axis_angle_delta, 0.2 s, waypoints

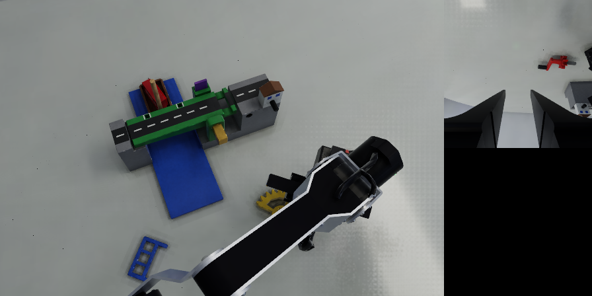R 196 -380 173, 54 -4 -84, 0 100 -5, 34. L 259 -196 23, 29 -14 -95, 52 85 3, 24. Camera 109 2 636, 41 -9 -91, -22 -98 0

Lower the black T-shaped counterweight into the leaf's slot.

right position: 0.0 1.8 0.2; rotation: -0.63 -0.48 0.61 6.1; gripper: 3.4
left position: 0.7 0.3 3.1; rotation: -0.79 0.09 0.61 2.9; gripper: 0.0
